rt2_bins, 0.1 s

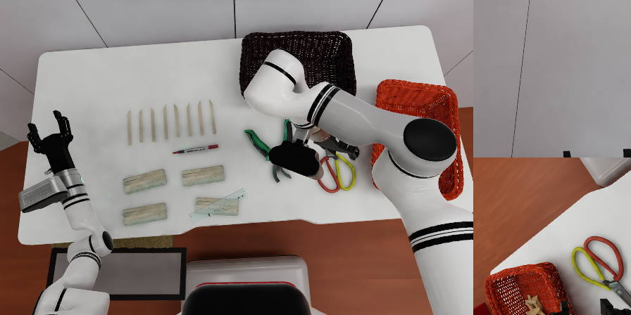R 351 -237 159, -11 -53 -84, 47 72 -51, 40. L 472 457 131, 92 38 13, 36 -92 14, 62. Camera 146 -5 853, 28 1 -96, -5 -100 -2

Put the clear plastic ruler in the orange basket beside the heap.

0 126 148 118 145 119 112 94 128 128 128 128 128 128 0
